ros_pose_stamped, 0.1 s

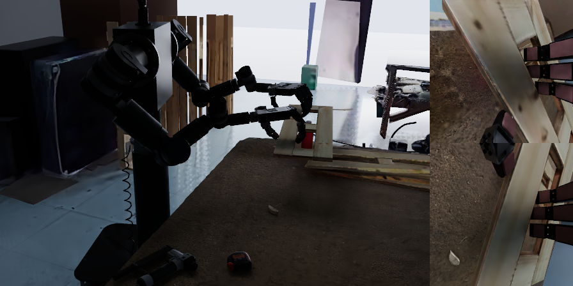R 675 -50 241, 45 81 -38, 83 -54 -16, 54, tips -43 85 161, -14 161 186, -26 177 156, -26 188 122. L 711 315 240, 2 -92 -39, -98 -9 16, 57, tips -33 -92 162, -8 -172 181, -28 -181 147, -31 -191 114. Base. Camera 624 -2021 919, -12 93 -34, 99 13 0
right_pose: {position: {x: 0.6753, y: -0.0498, z: 0.2411}, orientation: {x: -0.751, y: -0.354, z: -0.455, w: 0.322}}
right_gripper: {position: 0.0542}
right_thumb: {thumb_x: -0.0435, thumb_y: 0.0846, thumb_z: 0.1607}
right_index: {index_x: -0.0137, index_y: 0.1607, index_z: 0.1857}
right_middle: {middle_x: -0.0257, middle_y: 0.1771, middle_z: 0.1562}
right_ring: {ring_x: -0.0256, ring_y: 0.1881, ring_z: 0.1221}
left_pose: {position: {x: 0.7113, y: 0.3153, z: 0.2396}, orientation: {x: 0.644, y: -0.531, z: 0.359, w: 0.417}}
left_gripper: {position: 0.0567}
left_thumb: {thumb_x: -0.0334, thumb_y: -0.0924, thumb_z: 0.1621}
left_index: {index_x: -0.0080, index_y: -0.1723, index_z: 0.1808}
left_middle: {middle_x: -0.0279, middle_y: -0.1805, middle_z: 0.1466}
left_ring: {ring_x: -0.0313, ring_y: -0.1915, ring_z: 0.1136}
base: {forward: 0.0000, left: 0.0000, turn_left: 0.000}

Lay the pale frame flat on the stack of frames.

right_pose: {position: {x: 0.6752, y: -0.0498, z: 0.2410}, orientation: {x: -0.751, y: -0.355, z: -0.454, w: 0.322}}
right_gripper: {position: 0.0519}
right_thumb: {thumb_x: -0.0431, thumb_y: 0.0848, thumb_z: 0.1606}
right_index: {index_x: -0.0138, index_y: 0.1616, index_z: 0.1865}
right_middle: {middle_x: -0.0252, middle_y: 0.1774, middle_z: 0.1565}
right_ring: {ring_x: -0.0257, ring_y: 0.1884, ring_z: 0.1224}
left_pose: {position: {x: 0.7113, y: 0.3153, z: 0.2395}, orientation: {x: 0.644, y: -0.531, z: 0.359, w: 0.417}}
left_gripper: {position: 0.0556}
left_thumb: {thumb_x: -0.0330, thumb_y: -0.0925, thumb_z: 0.1623}
left_index: {index_x: -0.0071, index_y: -0.1727, index_z: 0.1810}
left_middle: {middle_x: -0.0272, middle_y: -0.1810, middle_z: 0.1468}
base: {forward: 0.0064, left: 0.0084, turn_left: -0.002}
